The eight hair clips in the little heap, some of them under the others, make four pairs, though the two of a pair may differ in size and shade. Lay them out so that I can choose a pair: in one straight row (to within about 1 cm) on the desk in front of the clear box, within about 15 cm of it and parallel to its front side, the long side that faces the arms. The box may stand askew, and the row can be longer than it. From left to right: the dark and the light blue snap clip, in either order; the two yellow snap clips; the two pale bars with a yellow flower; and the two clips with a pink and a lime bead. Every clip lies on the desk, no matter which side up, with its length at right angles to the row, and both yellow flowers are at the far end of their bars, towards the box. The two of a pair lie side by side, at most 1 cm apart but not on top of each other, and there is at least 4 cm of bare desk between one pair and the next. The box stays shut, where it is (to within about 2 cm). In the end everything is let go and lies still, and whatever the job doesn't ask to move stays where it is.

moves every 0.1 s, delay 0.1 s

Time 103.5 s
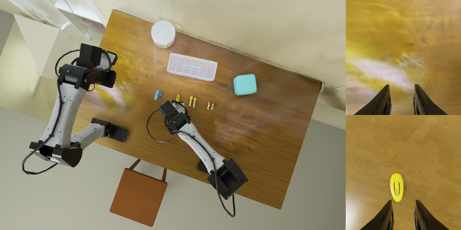C588 R504733247505600492600496507026 L433696303513596525594496465028

R496504497
R498503497
R498502497
R498501497
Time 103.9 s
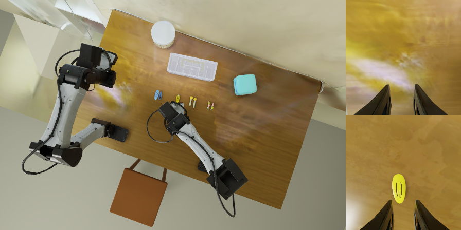C588 R504734247504600493600496507026 L433696303513596525594496465028

R498501497
R497500498
R498500498
hold
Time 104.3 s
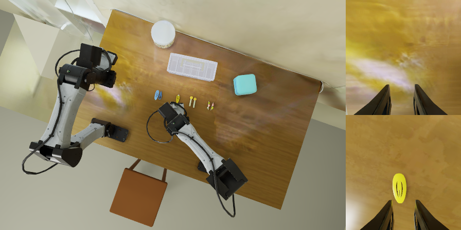C588 R504734246504600493600496507026 L433696303513596525594496465028

hold
hold
hold
R499507498501499500500
R499515495501498500500
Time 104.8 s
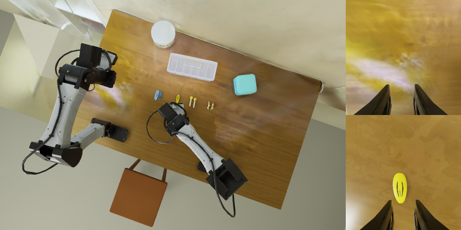C588 R503735246504600493600497506026 L433696303513596525594496465028

R500519495
R500519497
R499516500
R500514499
